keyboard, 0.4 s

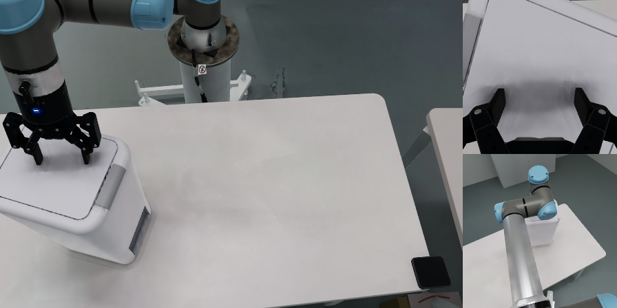R -292 650 317, -5 95 -32, -100 -7 -5, 80. Camera 994, 2 89 46, 100 -2 0

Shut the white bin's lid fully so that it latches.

> f2
